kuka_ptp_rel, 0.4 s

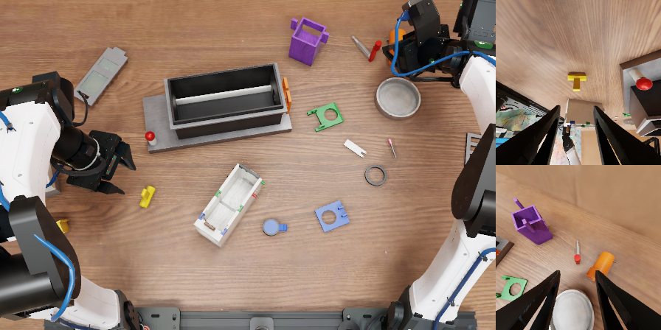R joints -11 122 93 -25 -29 -33, 542 -275 111, 60 37 -71, 52 -85 0, 49. L joints 13 99 71 -76 20 -55, 260 254 103, -13 -39 -91, 95 -32 0, 46. Camera 28 35 895, 31 -1 -95, 0 -100 1

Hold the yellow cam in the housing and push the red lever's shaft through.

R: PTP_REL {A1 0.60, A2 2.84, A3 0.29, A4 2.90, A5 0.30, A6 0.46}
R: GRIP(45.4)
L: GRIP(45.2)
